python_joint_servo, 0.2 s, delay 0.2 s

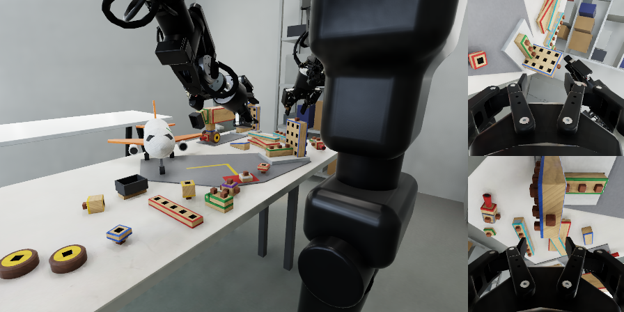R joints 130 0 -79 125 -139 23 -4, 316 -292 167, 41 -27 -87, 53 85 -1, 62. L joints -76 28 23 -91 3 -19 -12, 312 -34 195, 8 -90 -43, 26 -40 88, 57. Camera -131 587 296, 62 -73 -29, -77 -64 0
right.servo_j([2.263, 0.007, -1.386, 2.177, -2.421, 0.399, -0.062])
right.gripper.move(0.062)
left.servo_j([-1.335, 0.487, 0.406, -1.595, 0.051, -0.330, -0.214])
left.gripper.move(0.057)

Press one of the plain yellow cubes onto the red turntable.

right.gripper.move(0.063)
left.servo_j([-1.259, 0.463, 0.382, -1.644, -0.206, -0.224, -0.167])
